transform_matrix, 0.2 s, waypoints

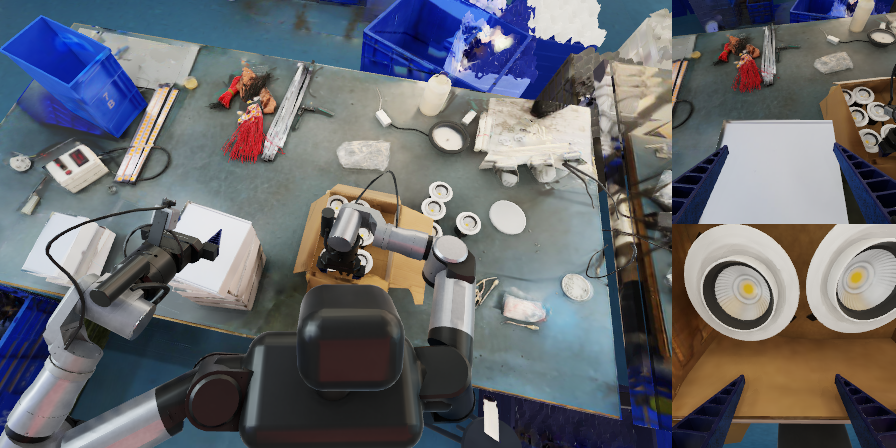R 303 -30 109, -17 4 -98, -22 -98 0, 85. L 342 313 454, 79 -22 -57, -30 -95 -5, 103. Camera 24 6 1213, 39 -2 -92, -1 -100 2
right matrix: 0.962 -0.216 -0.168 0.303 -0.212 -0.976 0.042 -0.030 -0.173 -0.004 -0.985 0.109; gripper: 0.085
left matrix: 0.532 -0.295 0.794 0.342 -0.205 -0.954 -0.218 0.313 0.822 -0.047 -0.568 0.454; gripper: 0.103

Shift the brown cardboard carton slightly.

right matrix: 0.959 -0.207 -0.191 0.288 -0.203 -0.978 0.042 -0.027 -0.196 -0.001 -0.981 0.108; gripper: 0.086
